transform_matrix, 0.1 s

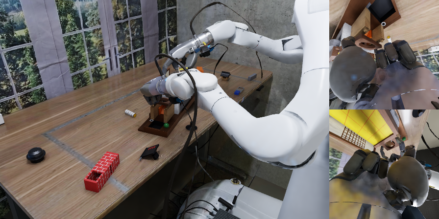R 447 81 178, -7 34 -94, -93 -36 -6, 66, tips -78 -122 231, -77 -202 231, -38 -144 129, -10 -143 128, 2 -156 117. L 474 133 97, 11 -35 -93, 98 21 3, 67, tips -74 125 224, -75 209 224, -30 148 125, -9 148 127, 6 160 114. Camera -58 863 550, 51 -71 -48, -81 -58 0
right matrix: 0.353 -0.933 -0.071 0.447 -0.872 -0.355 0.338 0.081 -0.341 -0.057 -0.938 0.178; gripper: 0.066; thumb: -0.078 -0.122 0.231; index: -0.077 -0.202 0.231; middle: -0.038 -0.144 0.129; ring: -0.010 -0.143 0.128; little: 0.002 -0.156 0.117
left matrix: -0.183 0.977 0.109 0.474 0.911 0.210 -0.354 0.133 -0.369 0.034 -0.929 0.097; gripper: 0.067; thumb: -0.074 0.125 0.224; index: -0.075 0.209 0.224; middle: -0.030 0.148 0.125; ring: -0.009 0.148 0.127; little: 0.006 0.160 0.114

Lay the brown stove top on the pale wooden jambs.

right matrix: 0.351 -0.934 -0.070 0.448 -0.872 -0.354 0.337 0.081 -0.340 -0.057 -0.939 0.178; gripper: 0.068; index: -0.077 -0.201 0.231
left matrix: -0.186 0.977 0.105 0.473 0.902 0.212 -0.376 0.130 -0.389 0.025 -0.921 0.095; gripper: 0.054; index: -0.074 0.208 0.224
